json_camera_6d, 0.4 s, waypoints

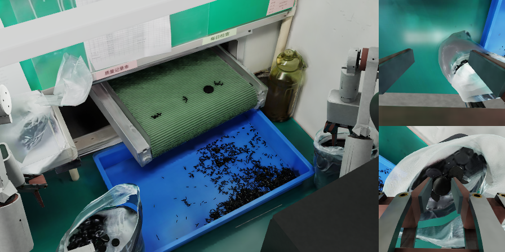R 411 43 1050, 24 58 78, 89 19 -41, 31. L -347 181 804, 1 66 75, 86 -39 33, 78. Camera 1014, 0 -66 -75
{"right": {"position": [0.411, 0.043, 1.050], "rotation": [0.391, -0.793, 0.467, 0.889, 0.195, -0.414], "gripper": 0.031}, "left": {"position": [-0.347, 0.181, 0.804], "rotation": [-0.511, -0.644, 0.569, 0.859, -0.394, 0.327], "gripper": 0.078}}

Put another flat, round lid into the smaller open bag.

{"right": {"position": [0.410, 0.044, 1.050], "rotation": [0.393, -0.791, 0.468, 0.889, 0.198, -0.412], "gripper": 0.045}, "left": {"position": [-0.347, 0.181, 0.803], "rotation": [-0.512, -0.645, 0.568, 0.859, -0.394, 0.327], "gripper": 0.078}}
